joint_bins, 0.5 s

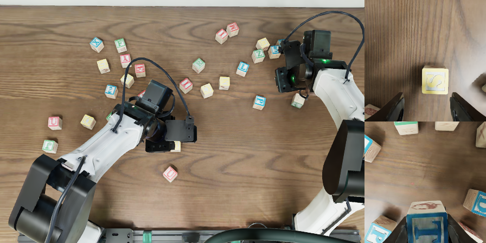R joints -5 109 76 -33 -6 -16, 445 -272 91, 40 6 -91, 21 -98 3, 30. L joints -28 95 55 -36 17 61, 269 53 71, 7 -37 -93, -100 -1 -8, 41. Camera 24 36 911, 33 -2 -94, 0 -100 2

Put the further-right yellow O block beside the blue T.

153 105 102 126 118 100 60 154 144 149 123 126 119 127
